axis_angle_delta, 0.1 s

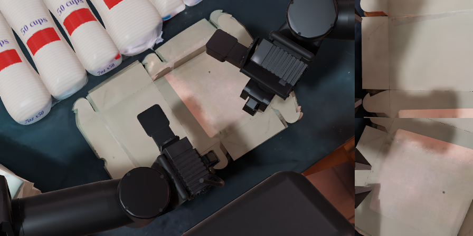R 285 -214 72, -7 7 -99, 39 -91 -10, 24. L 231 -12 65, 0 -2 -100, 0 -100 2, 97. Camera 165 50 1074, 17 -11 -98, -53 -85 0

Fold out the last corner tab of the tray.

right position: 1.9 0.9 1.3; rotation: 0.30 0.00 0.95 6.7; gripper: 2.4
left position: 0.2 3.2 2.1; rotation: -1.00 -0.01 -0.02 1.4; gripper: 9.6
